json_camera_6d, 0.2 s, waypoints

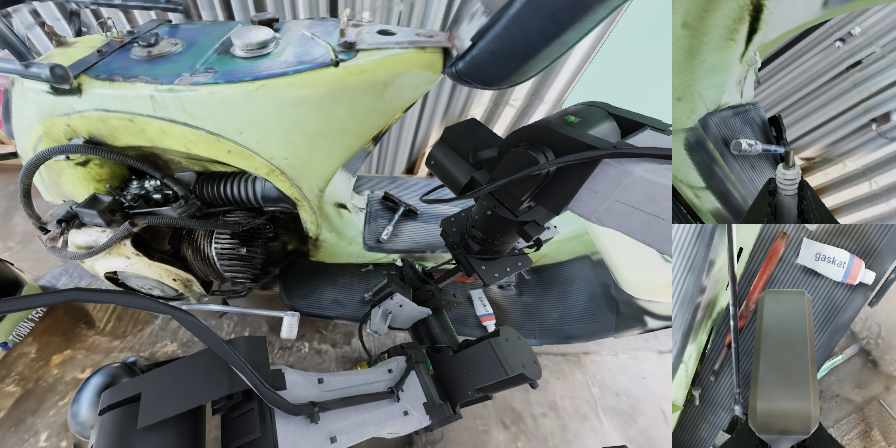R 206 64 428, 16 48 86, 39 78 -50, 11. L 116 72 460, -21 -75 63, 57 -62 -54, 11. Camera 553, 0 -61 -79
{"right": {"position": [0.206, 0.064, 0.428], "rotation": [0.908, -0.415, 0.056, 0.385, 0.776, -0.500], "gripper": 0.011}, "left": {"position": [0.116, 0.072, 0.460], "rotation": [-0.795, -0.249, -0.553, 0.570, -0.619, -0.541], "gripper": 0.011}}

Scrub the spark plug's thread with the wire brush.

{"right": {"position": [0.208, 0.062, 0.429], "rotation": [0.909, -0.415, 0.042, 0.380, 0.781, -0.496], "gripper": 0.000}, "left": {"position": [0.084, 0.097, 0.474], "rotation": [-0.798, -0.246, -0.549, 0.565, -0.620, -0.544], "gripper": 0.000}}
